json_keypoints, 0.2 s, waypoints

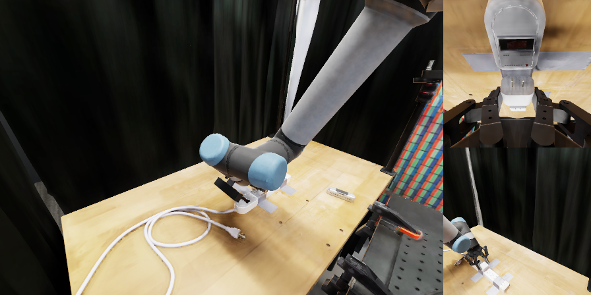R 524 23 56, 0 -70 -72, 100 -1 0, 40. Camera 214 467 465, 68 -58 -45, -64 -77 3
{"arm": {"points": [524.8, 107.0, 141.9, 494.5, 23.6, 55.8, 554.0, 23.0, 56.0]}}

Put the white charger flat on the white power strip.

{"arm": {"points": [524.0, 108.5, 140.8, 510.1, 24.9, 54.8, 536.7, 24.7, 54.8]}}
